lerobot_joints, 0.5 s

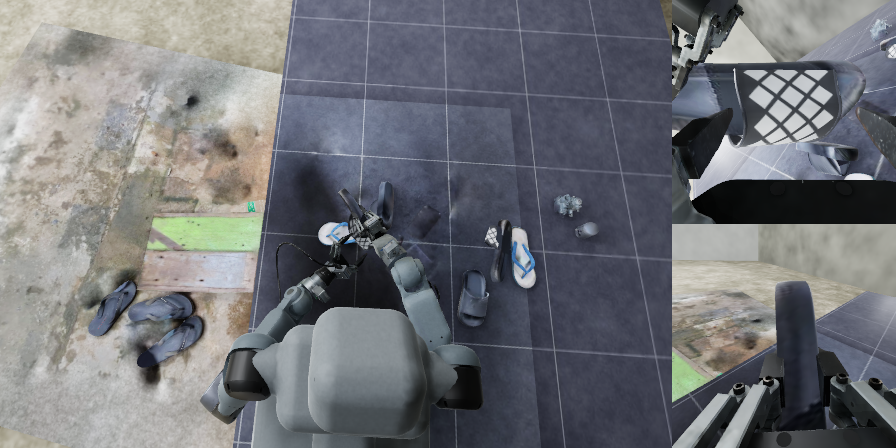R joints -72 73 11 112 2 -15 -17, 497 2 390, 78 59 -20, 62 -77 15, 22. L joints 83 -69 -4 -98 35 -25 -3, 389 -31 302, 73 -69 0, -52 -55 -65, 101. Camera 70 49 1541, 30 1 -95, 5 -100 1
{"right_j1.pos": -71.8, "right_j2.pos": 73.0, "right_j3.pos": 11.1, "right_j4.pos": 112.0, "right_j5.pos": 1.7, "right_j6.pos": -14.6, "right_j7.pos": -16.8, "right_grip.pos": 22, "left_j1.pos": 83.0, "left_j2.pos": -68.8, "left_j3.pos": -4.3, "left_j4.pos": -97.5, "left_j5.pos": 35.2, "left_j6.pos": -24.5, "left_j7.pos": -2.8, "left_grip.pos": 100}

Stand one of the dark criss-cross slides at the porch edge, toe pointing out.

{"right_j1.pos": -71.8, "right_j2.pos": 72.9, "right_j3.pos": 11.1, "right_j4.pos": 111.9, "right_j5.pos": 1.8, "right_j6.pos": -14.5, "right_j7.pos": -16.8, "right_grip.pos": 0, "left_j1.pos": 80.2, "left_j2.pos": -70.5, "left_j3.pos": -3.0, "left_j4.pos": -95.9, "left_j5.pos": 35.2, "left_j6.pos": -23.3, "left_j7.pos": -2.2, "left_grip.pos": 59}
